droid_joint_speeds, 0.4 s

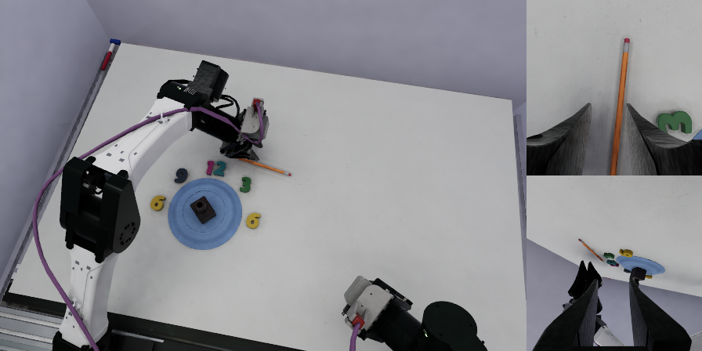R joints 25 41 30 -25 -22 -34, 206 -158 144, 53 65 -55, -85 45 -28, 32. L joints -13 140 119 -52 55 72, 479 76 59, -2 -84 -54, -100 4 -4, 31. Camera 145 1 779, 36 7 -93, 19 -98 0

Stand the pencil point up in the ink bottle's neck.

[0.00, 0.00, 0.00, 0.00, 0.00, 0.00, 0.66, -0.02, 0.23, 0.40, -0.28, 0.02, 0.19, 0.68]
